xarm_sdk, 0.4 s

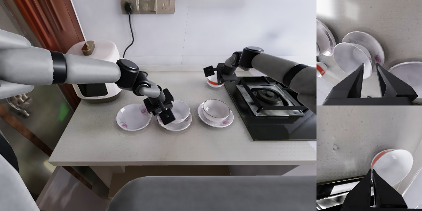R 663 -259 53, 26 2 -97, 96 4 26, 3. L 450 36 61, 11 -30 -95, -33 89 -32, 33. Base. Camera 64 62 499, 70 0 -71, 0 -100 0
right.set_servo_cartesian([662.8, -258.8, 52.5, 164.9, -0.3, 92.5])
right.set_gripper_position(26)
left.set_servo_cartesian([449.9, 36.2, 61.3, -161.5, 0.1, -159.8])
left.set_gripper_position(313)
base.move(0.0, 0.0, 0.0)

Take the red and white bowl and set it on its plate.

right.set_servo_cartesian([641.1, -217.7, 111.3, 164.5, -0.5, 103.9])
right.set_gripper_position(0)
left.set_servo_cartesian([443.4, 65.3, 115.0, -161.8, -0.5, -159.8])
left.set_gripper_position(322)
